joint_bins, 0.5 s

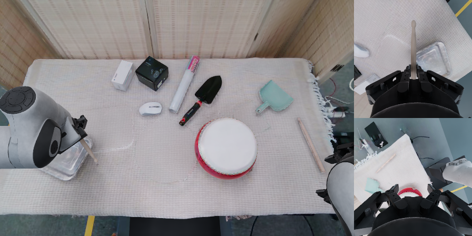R joints -18 -41 -10 -153 -8 112 51, 289 -412 308, -1 -1 -100, -88 48 0, 85. L joints -8 -4 17 -147 11 148 96, 465 330 160, 9 10 -99, -63 78 2, 14. Camera 231 -34 869, 38 1 -93, -1 -100 -1

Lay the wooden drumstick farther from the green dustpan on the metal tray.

128 128 128 128 128 128 128 255 137 141 142 134 113 134 169 0
